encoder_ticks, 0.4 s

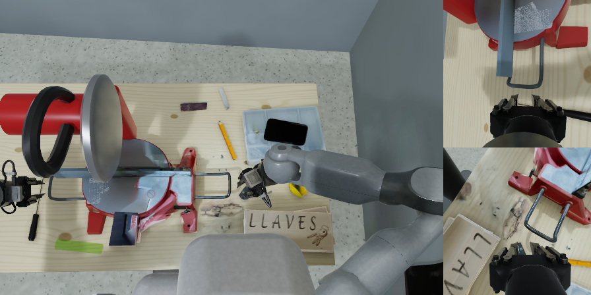R joints 34 39 -90 114 22 -24 -47, 367 -96 84, 0 28 -96, 87 48 14, 30. L joints 142 -7 -90 -91 0 -7 48, 382 555 87, 33 -13 -93, -94 -4 -33, 33. Camera 50 -3 1294, 36 -2 -93, -2 -100 2
2439,2486,1019,3347,2295,1777,1510,30,3662,1971,1024,1007,2044,1966,2595,33

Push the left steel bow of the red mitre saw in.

2439,2486,1019,3347,2295,1777,1510,30,3665,1966,1028,931,2047,2037,2587,30
